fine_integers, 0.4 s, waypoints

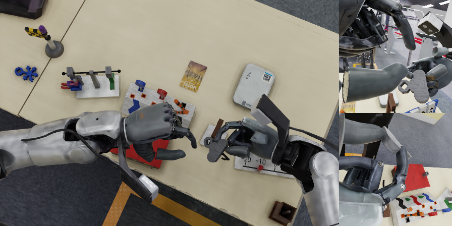R 377 -13 259, -90 43 10, 41 90 -14, 18, tips -38 153 33, -12 172 84, -19 121 31, -40 123 35, -59 115 34. L 323 51 314, 16 -77 -62, -64 41 -66, 26, tips 44 -120 87, 40 -151 119, 16 -111 61, -1 -116 67, -23 -112 66. Camera 140 -5 1228, 25 13 -96, 47 -88 0
37740,-1320,25874,-4289,-14124,-2468,1810,-3752,15310,3332,-1190,17177,8410,-1925,12061,3070,-3979,12337,3531,-5894,11545,3439,32255,5100,31352,10173,-24951,12735,2595,4441,-11959,8689,4043,-15130,11940,1617,-11086,6087,-129,-11572,6728,-2256,-11242,6607

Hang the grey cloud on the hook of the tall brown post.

37711,-1313,25868,-4283,-14127,-2470,925,-3769,15304,3333,-1204,17243,8415,-1925,12061,3070,-3979,12337,3525,-5894,11545,3439,33984,6571,30360,11954,-19659,11868,2294,4441,-11957,8696,4044,-15146,11944,1617,-11087,6086,-130,-11572,6727,-2256,-11242,6607
